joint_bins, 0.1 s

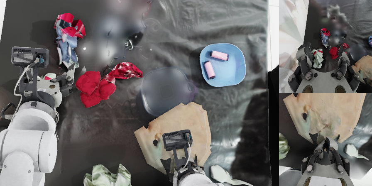R joints -80 -54 44 -121 -70 40 74, 297 -122 15, 37 9 -93, 24 -97 0, 0. L joints 81 -87 -80 -123 93 11 -65, 490 202 219, 84 2 -55, 2 -100 0, 83. Camera 224 -12 1129, 23 1 -97, 6 -100 0

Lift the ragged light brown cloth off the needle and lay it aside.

128 128 128 128 128 128 128 0 128 128 128 128 128 128 128 178
